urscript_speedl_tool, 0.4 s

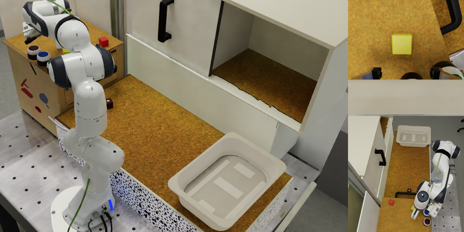R -463 980 1587, -1 100 1, 38 2 -92, 80. Camera 1258, 4 65 75, 100 -6 0

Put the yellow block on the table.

speedl(in_tool([-0.005, -0.004, 0.002, 0.00, 0.00, 0.00]), a=5)
rq_move(0)
